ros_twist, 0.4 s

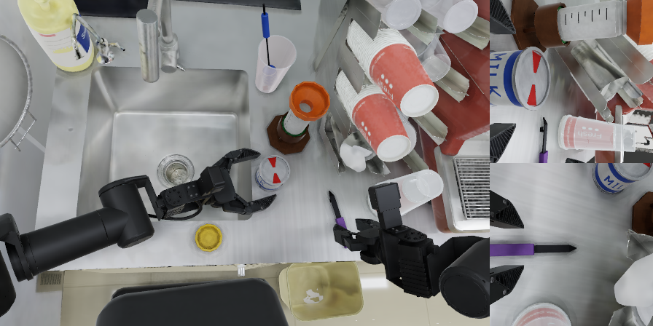R 246 -351 338, 35 8 -93, 23 -97 1, 46. L 374 -179 316, 30 -93 -20, -95 -31 0, 101. Camera 147 -7 1165, 28 -13 -95, -3 -99 12

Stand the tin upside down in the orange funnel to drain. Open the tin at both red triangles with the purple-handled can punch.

right_twist: {linear: {x: 0.000, y: 0.001, z: -0.062}, angular: {x: 0.00, y: -0.01, z: 0.04}}
right_gripper: {position: 0.004}
left_twist: {linear: {x: 0.004, y: -0.006, z: -0.005}, angular: {x: 0.01, y: -0.01, z: -0.01}}
left_gripper: {position: 0.052}
